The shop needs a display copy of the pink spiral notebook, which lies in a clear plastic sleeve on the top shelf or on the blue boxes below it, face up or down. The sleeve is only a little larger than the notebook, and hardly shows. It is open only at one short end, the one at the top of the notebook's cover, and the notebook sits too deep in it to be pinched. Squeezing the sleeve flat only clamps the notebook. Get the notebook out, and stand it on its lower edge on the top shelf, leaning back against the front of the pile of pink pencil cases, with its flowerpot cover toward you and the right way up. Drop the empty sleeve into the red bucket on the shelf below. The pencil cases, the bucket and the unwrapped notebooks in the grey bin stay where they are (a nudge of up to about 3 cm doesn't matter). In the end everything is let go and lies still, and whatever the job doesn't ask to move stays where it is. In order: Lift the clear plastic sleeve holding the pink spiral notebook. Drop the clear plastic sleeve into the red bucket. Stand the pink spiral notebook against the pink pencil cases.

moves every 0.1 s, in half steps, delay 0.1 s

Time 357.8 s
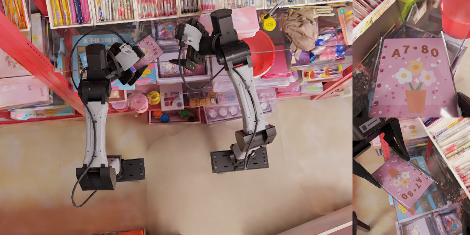C580 R498819361415550518521501598098 L471838359557559557565510425081

R512474503446546528500 L488508466468444502490
R511478505446546526500 L489510458469452504490
R513480508446546526500 L491498473472466511490
R517484512447548524500 L490488485474476515490
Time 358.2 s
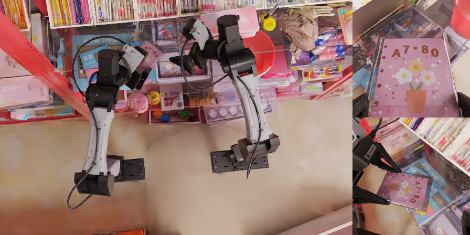C580 R501815360414546523538525589098 L472840355545567559579501438081

R518488514447550522500 L487490494472484517490
R520488517447550522500 L488496501474488517490
R520488517447552522500 L491498495476492517490
R522488517447552522500 L491498489476494517490
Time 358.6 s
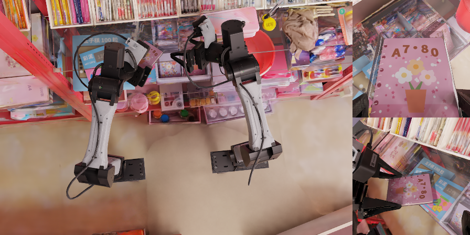C580 R504812359416544531552553567098 L472837355537577552583499444081

R522490517447552520500 L492496487473494519490
R524490517447552520500 L492494487473494519490
R520490517456546517500 L498484500480496516490
R519486512464540516500 L502476512486496512490
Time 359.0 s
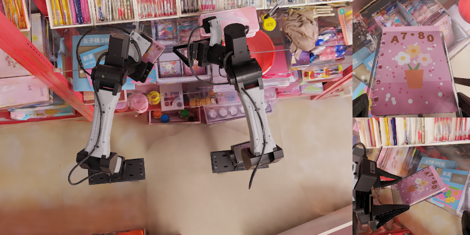C580 R506811359420546538559572537098 L472835356531584544583499444081

R515488512477528509500 L501482510493496509490
R511490509487518506500 L498492500495496507490
R507492511496512503500 L493500489495496505490
R504496513500508502500 L493500489495496505490
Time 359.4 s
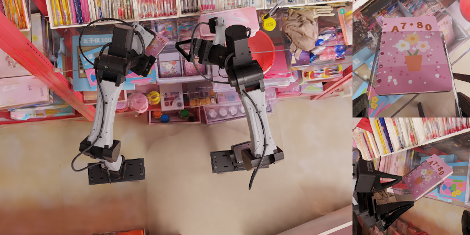C580 R508810359422547541558578521098 L474832359529586542583499444081

R504494513502506500500 L493500491497496506490
R502496512 L495502493497496506490
R502496512 L495502495
R501494510 L494502497
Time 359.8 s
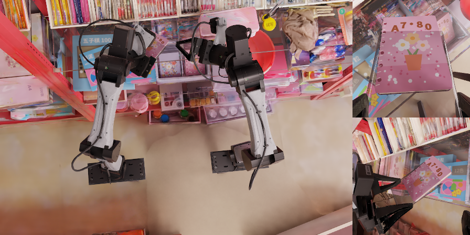C580 R509810359423547542559579519098 L473832358528587541583499445081

R501494510 L496502498
R499494508 L498504500
R499496506 L498504500
R498498504
